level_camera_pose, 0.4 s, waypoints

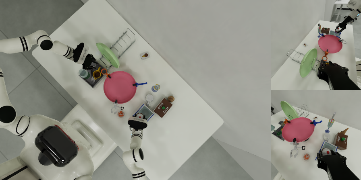R 42 1244 -71, 10 87 48, 98 0 -21, 48. L -214 1162 224, 52 84 -16, -35 3 -94, 21. Camera 1354, 1 100 7, 100 -1 0
R510811232510587548598500479048 L446791306552584484465503406021

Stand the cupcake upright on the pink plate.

R511807232511587548598499480035 L446791306552584484465504406022
